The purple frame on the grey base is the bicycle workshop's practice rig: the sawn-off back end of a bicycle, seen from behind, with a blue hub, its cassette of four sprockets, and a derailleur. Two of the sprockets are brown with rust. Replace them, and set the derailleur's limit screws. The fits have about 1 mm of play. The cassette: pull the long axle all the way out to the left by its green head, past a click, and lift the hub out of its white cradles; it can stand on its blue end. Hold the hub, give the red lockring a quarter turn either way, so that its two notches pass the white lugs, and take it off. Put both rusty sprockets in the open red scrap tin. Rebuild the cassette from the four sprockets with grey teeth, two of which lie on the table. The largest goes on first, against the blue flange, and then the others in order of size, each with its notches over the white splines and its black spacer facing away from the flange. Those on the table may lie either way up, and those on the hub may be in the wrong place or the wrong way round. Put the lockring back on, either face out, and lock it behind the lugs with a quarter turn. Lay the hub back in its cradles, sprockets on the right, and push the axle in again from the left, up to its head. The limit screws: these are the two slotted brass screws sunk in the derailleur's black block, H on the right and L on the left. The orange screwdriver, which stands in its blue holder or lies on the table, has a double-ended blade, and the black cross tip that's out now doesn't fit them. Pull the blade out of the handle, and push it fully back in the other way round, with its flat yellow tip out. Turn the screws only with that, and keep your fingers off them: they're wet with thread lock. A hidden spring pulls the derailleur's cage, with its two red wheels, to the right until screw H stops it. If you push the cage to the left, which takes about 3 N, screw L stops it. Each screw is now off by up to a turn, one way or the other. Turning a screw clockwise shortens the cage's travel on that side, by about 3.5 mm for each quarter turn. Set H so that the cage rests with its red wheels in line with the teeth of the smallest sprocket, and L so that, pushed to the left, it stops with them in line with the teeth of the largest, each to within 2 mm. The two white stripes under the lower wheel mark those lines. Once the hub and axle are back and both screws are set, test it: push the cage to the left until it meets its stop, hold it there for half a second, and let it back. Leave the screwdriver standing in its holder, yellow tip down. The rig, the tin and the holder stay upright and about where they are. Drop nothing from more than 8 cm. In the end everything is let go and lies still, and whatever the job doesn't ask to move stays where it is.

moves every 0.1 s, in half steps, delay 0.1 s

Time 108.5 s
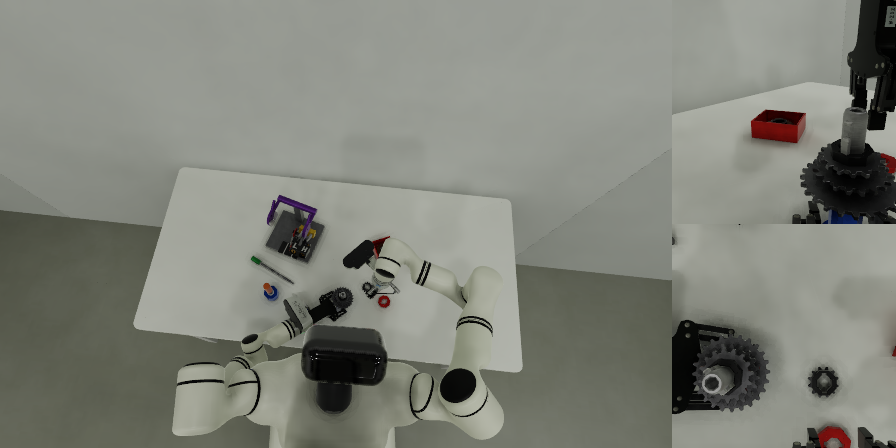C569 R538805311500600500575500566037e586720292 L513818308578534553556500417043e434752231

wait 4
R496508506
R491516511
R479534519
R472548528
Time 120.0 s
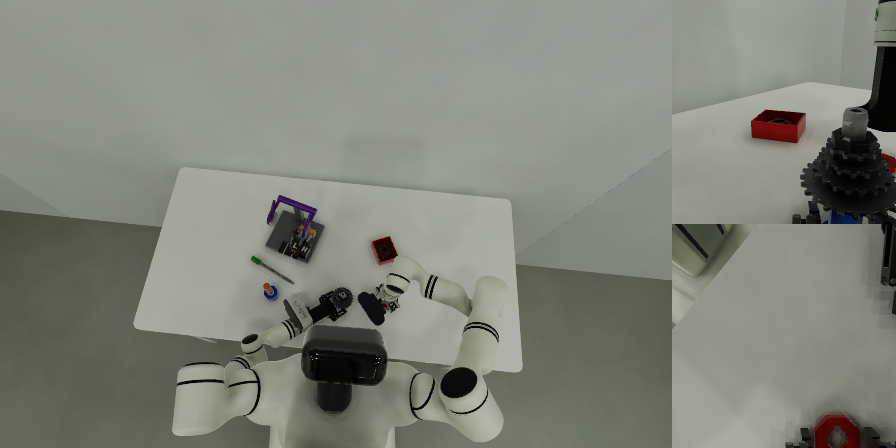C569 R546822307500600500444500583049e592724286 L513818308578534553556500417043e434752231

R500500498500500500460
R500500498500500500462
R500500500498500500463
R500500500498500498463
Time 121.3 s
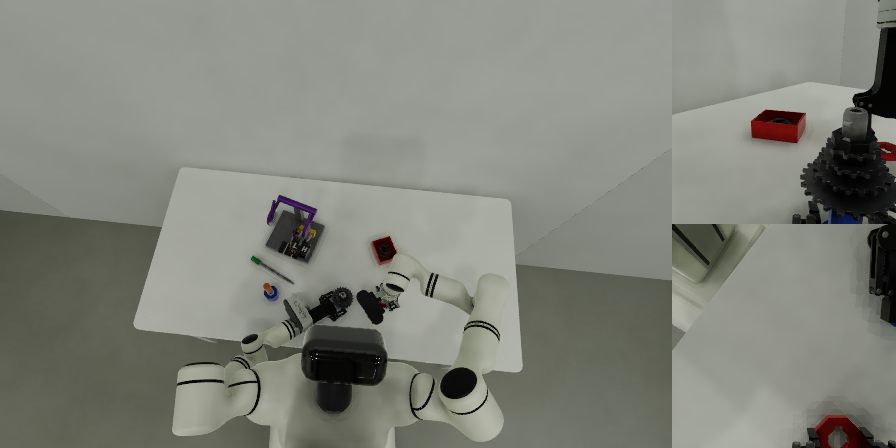C569 R544815306500600499448501586038e591722288 L513818308578534553556500417043e434752231

R446422501502544500490
R430424496500554500490
R424426494500558500490
R424430494500554500490
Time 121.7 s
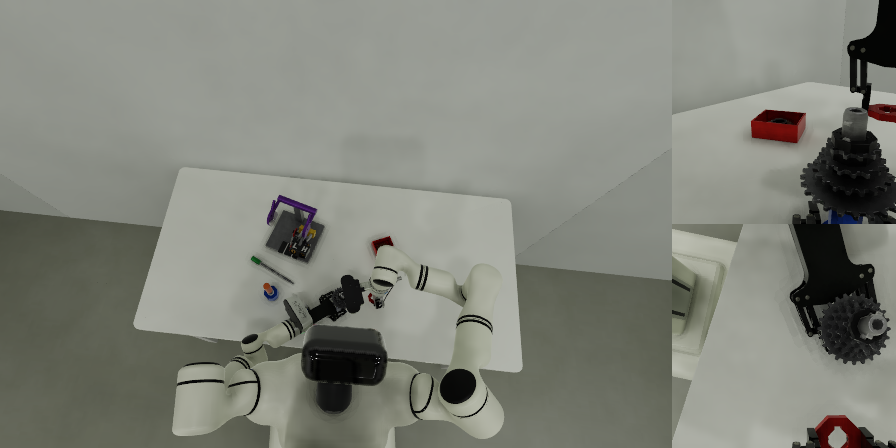C569 R532798305501600500489500599038e582718294 L513818308578534553556500417043e434752231

R432434496500552500490
R450452497500538500490
R464468498502522500490e462498506
R484484497500510500490e480504501
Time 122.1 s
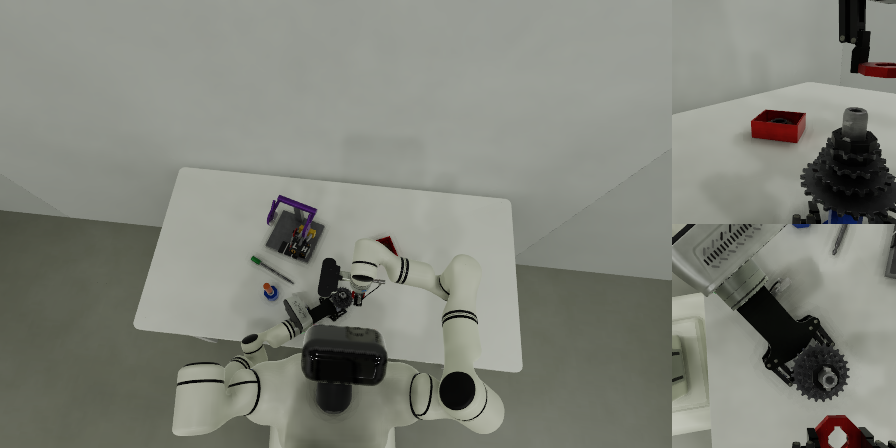C569 R521788305501600500518500598038e572715297 L513818308578534553556500417043e434752231

R492494498
hold
hold
hold
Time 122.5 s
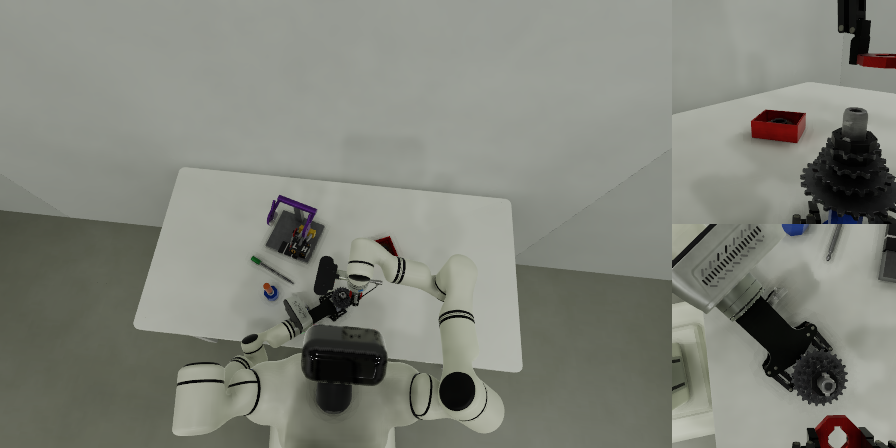C569 R520787305501600500519500598038e569716297 L513818308578534553556500417043e434752231

R492502500
R486504503
R470510506
R458514508
R460518506
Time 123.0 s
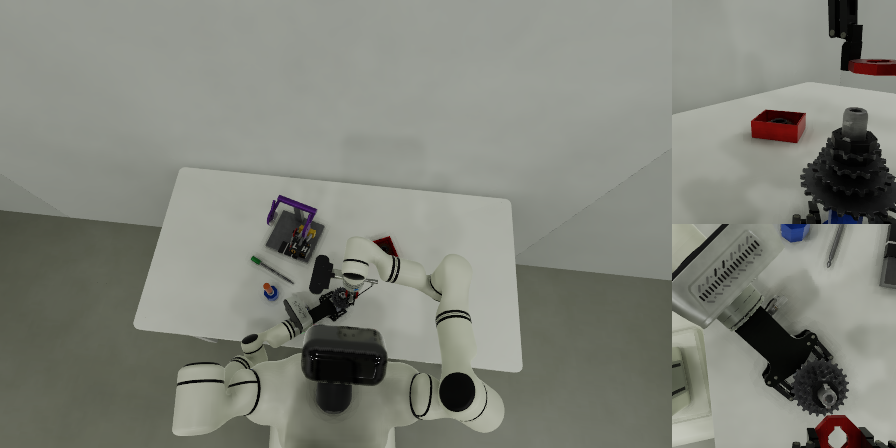C569 R515789305501600499519500598038e566716297 L513818308578534553556500417043e434752231

R466518506
R480516503
R492512500
R498506502
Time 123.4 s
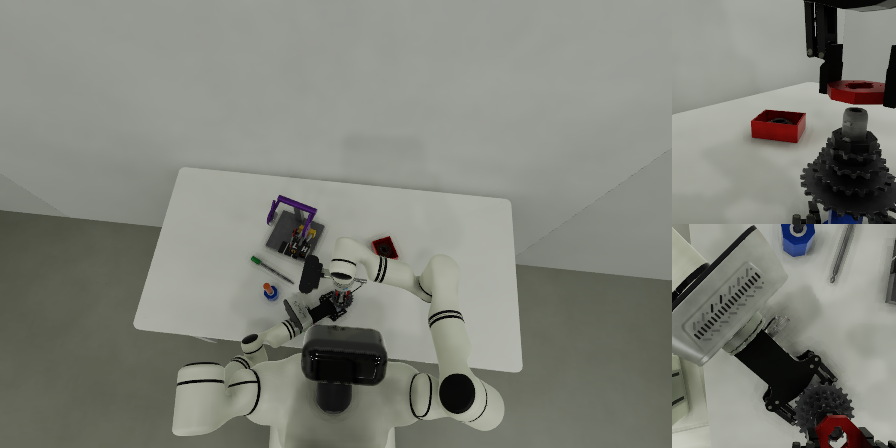C569 R511792306501600500519500598038e561716297 L513818308578534553556500417043e434752231

hold
hold
hold
R500506500
R500512500
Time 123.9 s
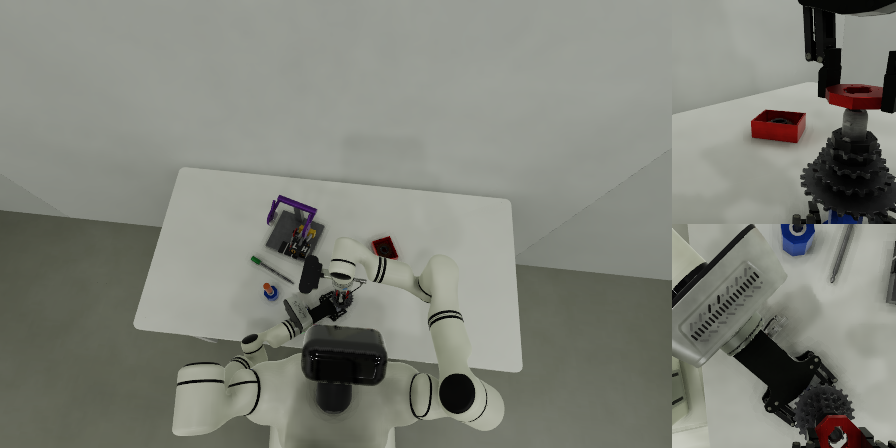C569 R511793306501600500519500598038e561717297 L513818308578534553556500417043e434752231

R500512500
R500512500
R502514500
R502512498
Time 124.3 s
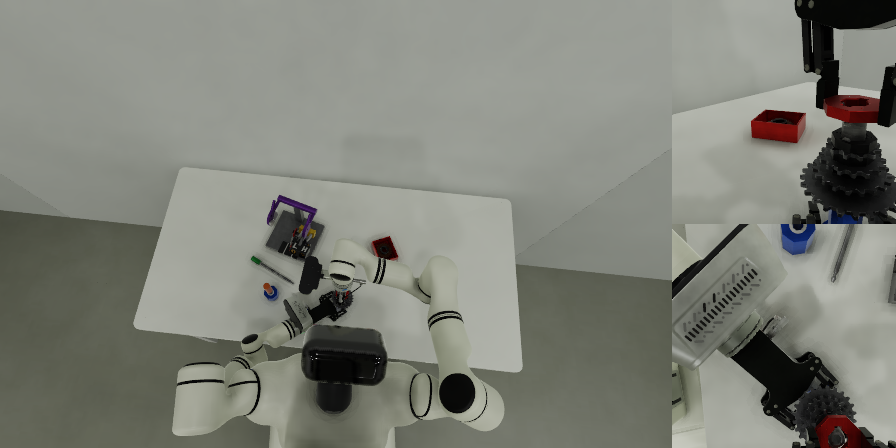C569 R511795306501600500519500598038e561718297 L513818308578534553556500417043e434752231

R500512500
R500514500e502494502
R500512500e502492504
R502506502
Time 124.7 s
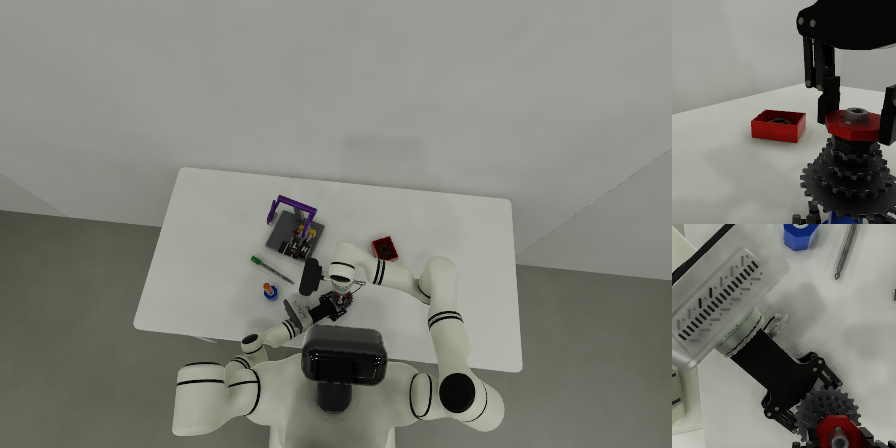C569 R511797306501600500519500598038e561718296 L513818308578534553556500417043e434752231

R502506502
R502506502
R502508500
R500506500
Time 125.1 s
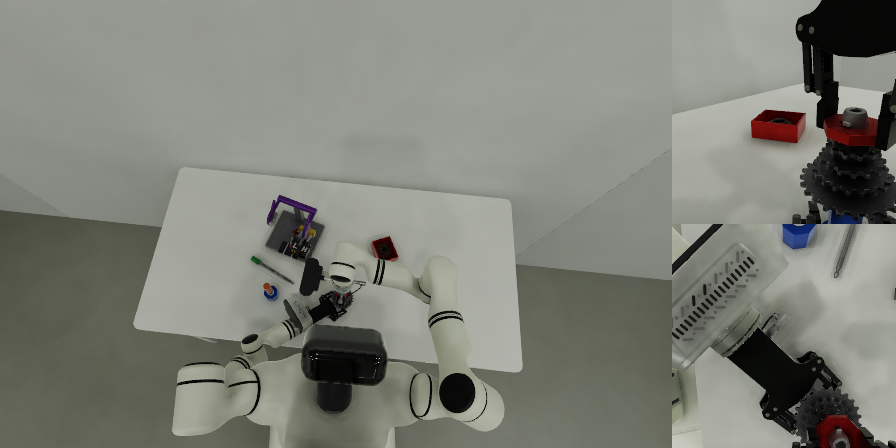C569 R511798306501600500519500598038e561718297 L513818308578534553556500417043e434752231

hold
R500500500
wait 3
L500500500502500500460
L500500500502500500460
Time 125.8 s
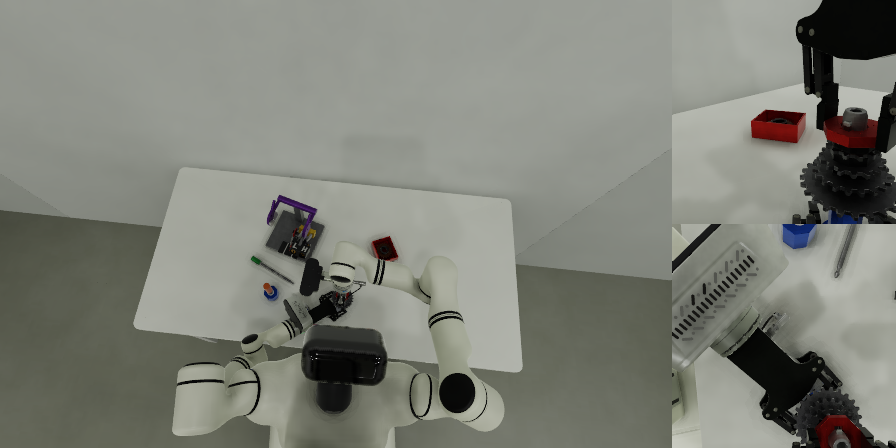C569 R511798306501600500519500598038e561718296 L513818308578534553556500417031e434752231

L500500500500498498469
L502500500500500498477
L502500500500500500477e490498507
L502500500500500500477e490498505
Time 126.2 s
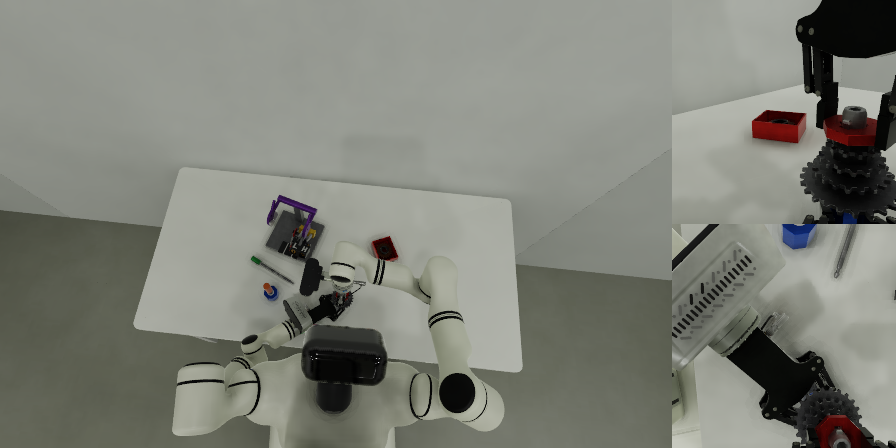C569 R511798306501600500519500598038e561718296 L513818308577534554557500418024e434752231

R500500500500514500490
R500500500500526500490
R500500498500552500490
R500500498500576500490
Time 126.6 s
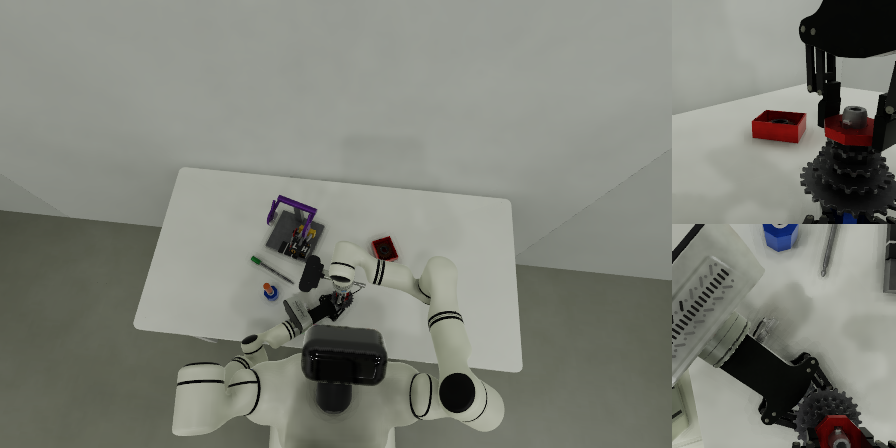C569 R511798306501600500541500591038e561719296 L513818308578534553557500418024e433752232

R500500498500586500490e500508496
R500500498498590500490e502508496
R500500498498590500490 Le484498509
R500500498500592500490 Le484498509
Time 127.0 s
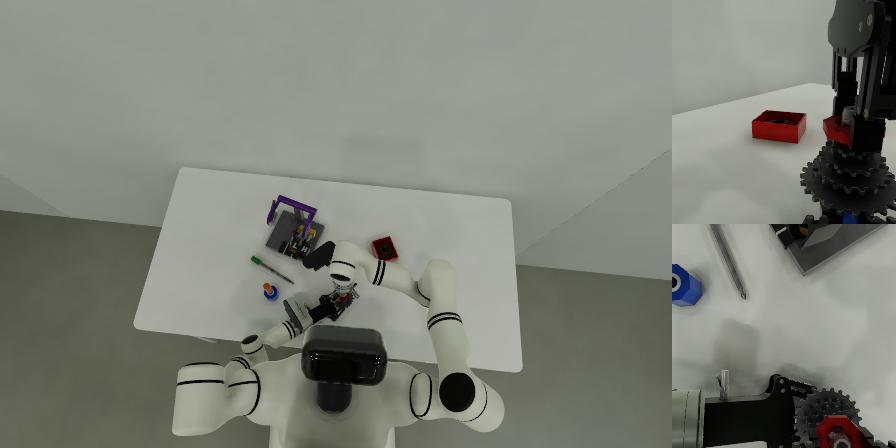C569 R511798306501600499589500545038e561721295 L513818308577534553557500418024e433752232

R498502498500588502490
R498502498500580502490
R498500498500558500490
R498500498500536500490e502496502
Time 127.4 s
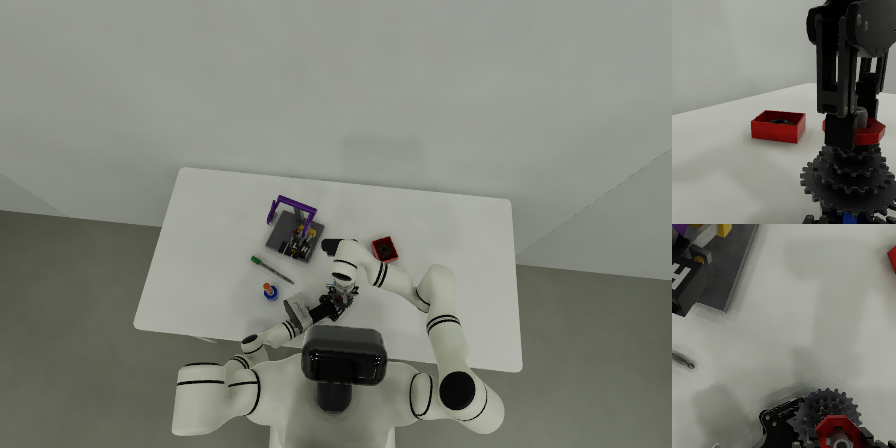C569 R511798306500600499599500489038e561724293 L513818308578534553557500418024e432752233

R498500498498516500490e504492506
hold
R498500500500500502514
R498500500500500502511
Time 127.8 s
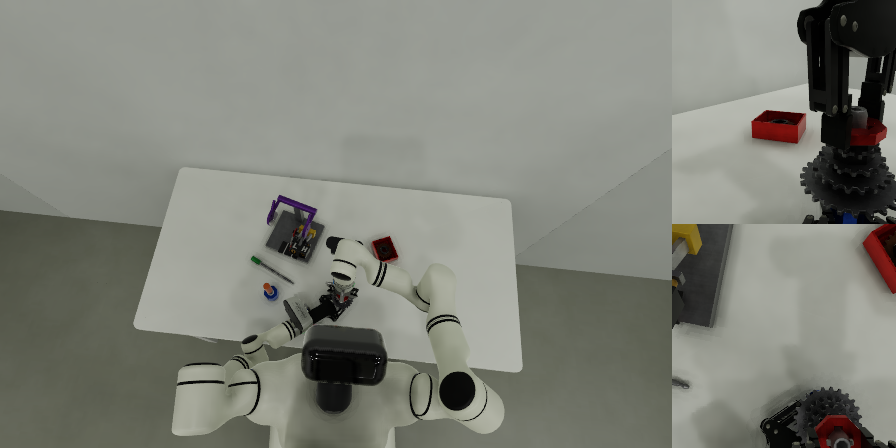C569 R511798306500600499598500482038e560724293 L513818308578534553557500418024e431752233

R500500500500500500509
hold
hold
hold
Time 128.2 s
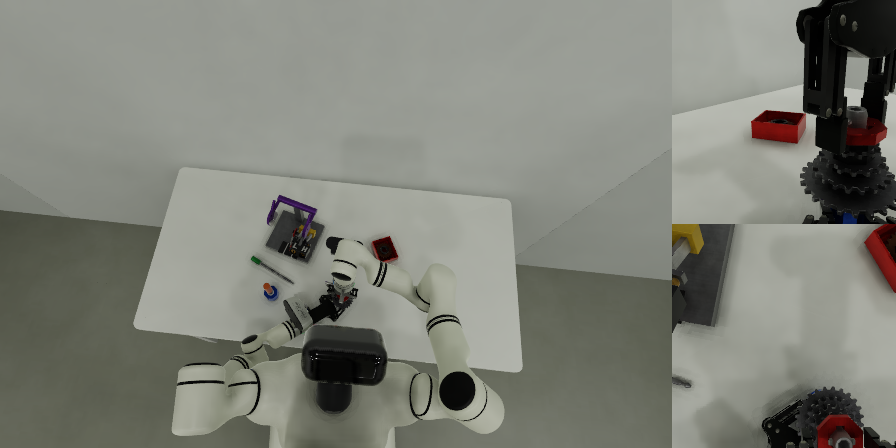C569 R511798306500600499598500482047e561723294 L513818308578534553557500418024e431752233

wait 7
R500488500
R500474500
R504452508504494504500
R511438513510486505500
R530438530522468507460 L498490500
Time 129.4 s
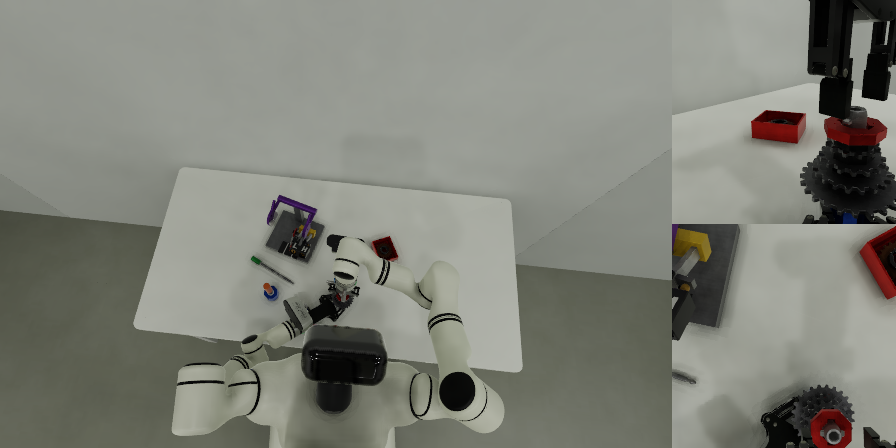C569 R513790307499600502599501487047e565721295 L513818308578534553557500418024e430751233

R542444542531454510460 L498480500
R557456549535450512465 L494452504504506502490
R559466551537448512484 L488432509508512502490e427476518
R559486551539448512500 L471410522516522503490e405462552
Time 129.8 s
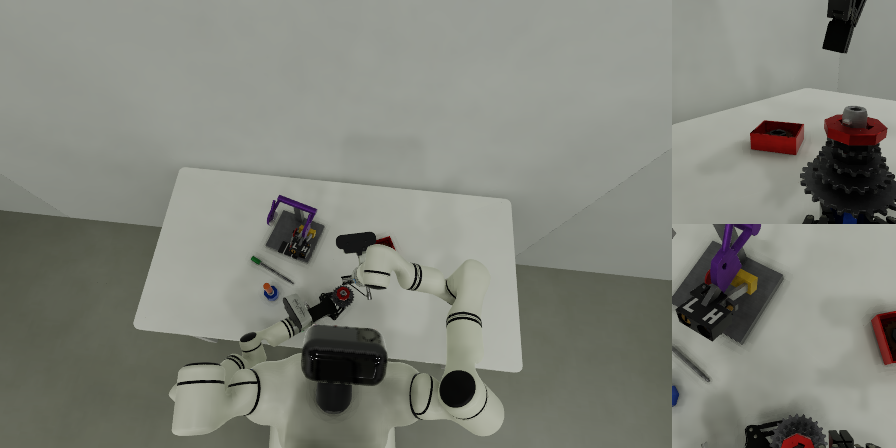C569 R522780317486596524596508527000e583718292 L513808308580532551553502415024e422748236

R559502551537448512500 L460402530520530505490
R561514547533452512500 L452396543527538510490
R559518545533456512500 L451396545529544514490
R546518529523470509500 L443400555531546524490
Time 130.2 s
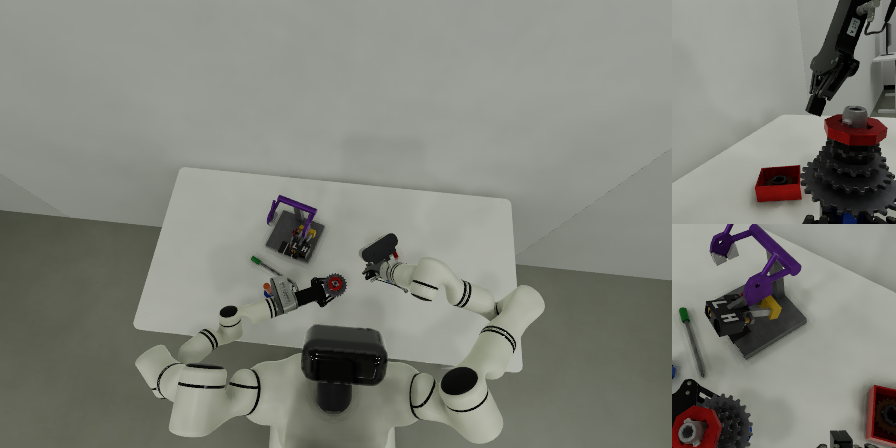C569 R532781327465585539576502565000e606718279 L504788315589530534530518406024e405735251

R533514520512482507500 L441404555532548530490
R513506509506492504500 L436412564532542540490
R506502504 L434420566533536548490
L432432566535526554490
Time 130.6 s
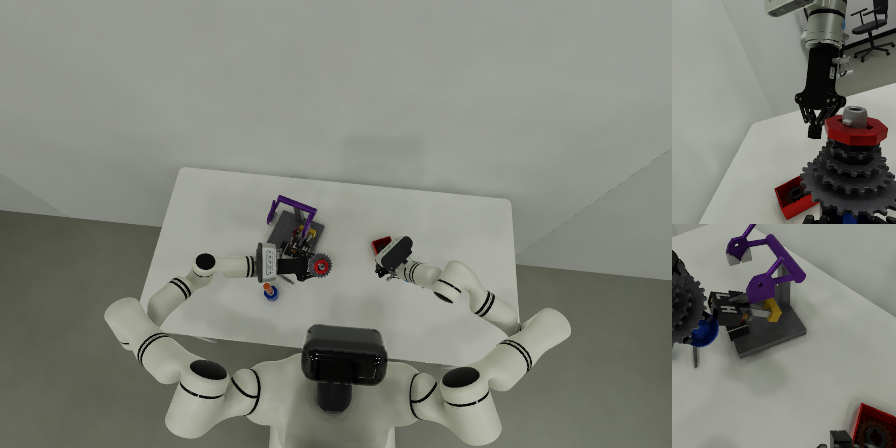C569 R536782329460582541571500570000e614718269 L493773325587546517498538407024e397714270

L434440568535516558490
L434454566537502558490
L436456572541492556490e515364509
L436468568543482552490
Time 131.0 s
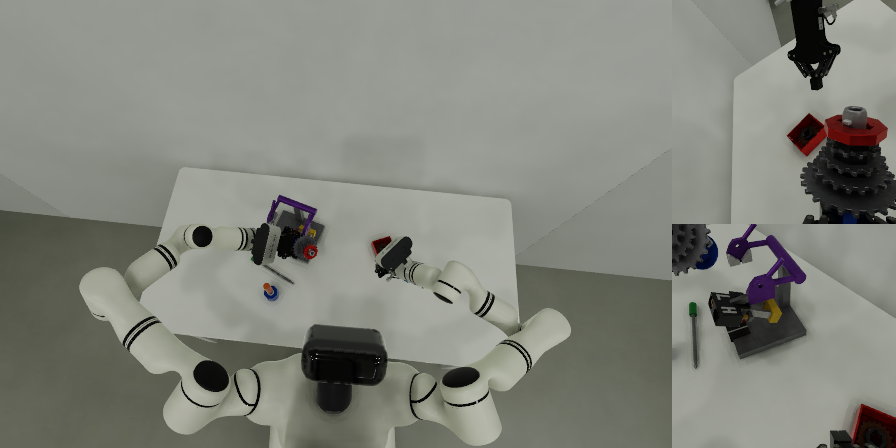C569 R536782329460582541571500570000e614718269 L478764338560575528473552419024e398683280

L442470571549476547490
L456474567550474541490
L460482570558466541490e502572530
L447504581568452538490e505652548
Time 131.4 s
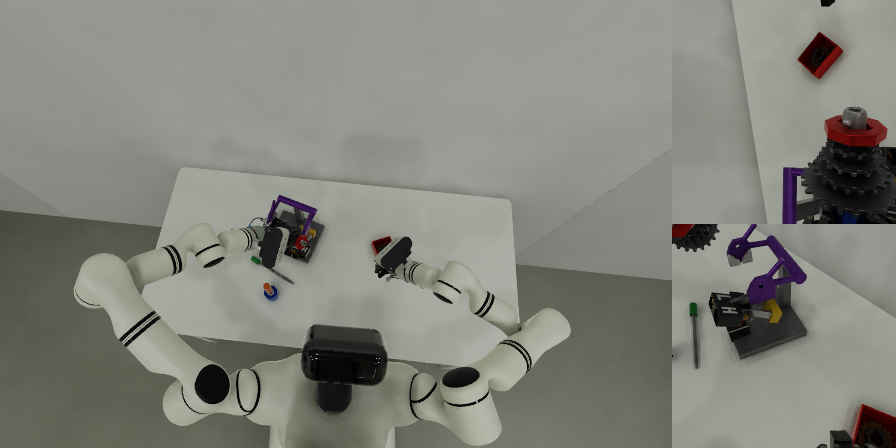C569 R536782329460582541571500570000e614718269 L467766344533582547468556424024e404673283

L440502610584438531490e527708557
L461492624589438517490e547722549
L488492613584446503490e564718532
L513508579558464493490e559668513
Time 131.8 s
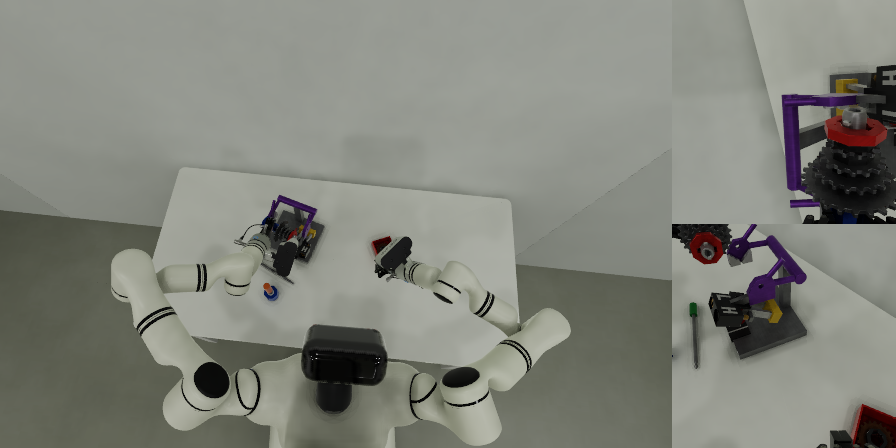C569 R536782329460582541571500570000e614718269 L456771360500561579474577441024e408694289

L524536539524484495490e544606499
L517536517
L509520514
L506508508
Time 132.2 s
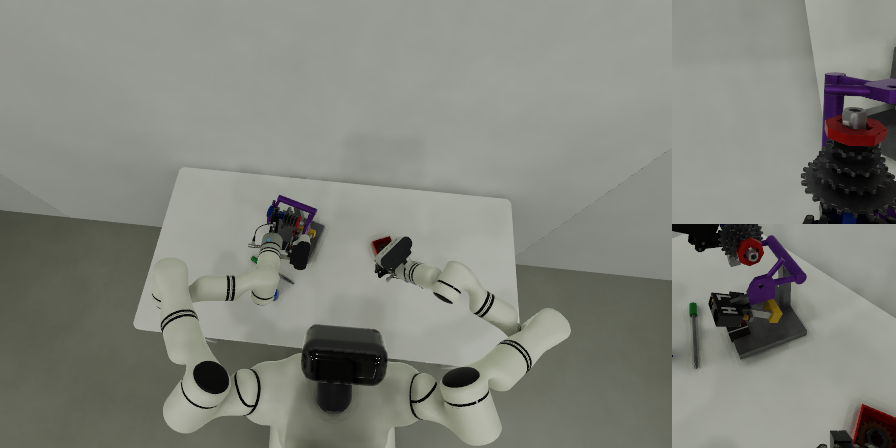C569 R536782329460582541571500570000e614718269 L459777366495553585479583448024e415712290

L502502504
hold
hold
hold
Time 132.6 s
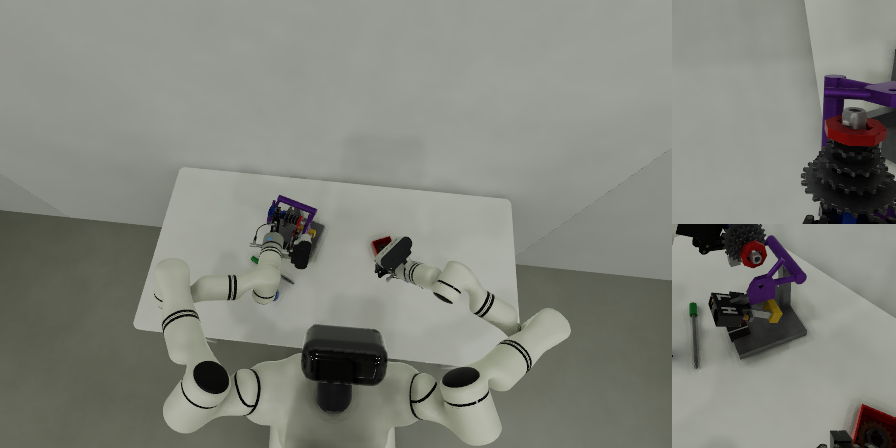C569 R536782329460582541571500570000e614718269 L459777366495553585479583448024e415713290

hold
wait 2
L500504500
L498510498
L498512496
